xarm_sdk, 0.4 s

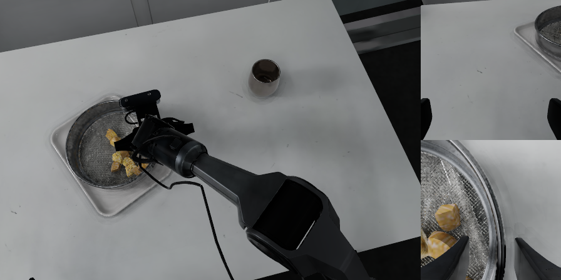R 438 0 41, 42 2 -91, 3 -100 -1, 36. L 172 300 129, 90 5 -43, 2 -100 -8, 100. Camera 114 -47 765, 37 -9 -93, -23 -97 0
right.set_servo_cartesian([438.5, -0.3, 41.4, -179.6, -24.9, 1.7])
right.set_gripper_position(304)
left.set_servo_cartesian([171.8, 300.0, 128.7, -168.8, -64.3, -9.0])
left.set_gripper_position(850)

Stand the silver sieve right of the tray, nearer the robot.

right.set_servo_cartesian([445.1, -2.2, 42.8, -178.7, -25.5, 1.0])
right.set_gripper_position(0)
left.set_servo_cartesian([171.8, 299.9, 128.8, -168.9, -64.4, -8.9])
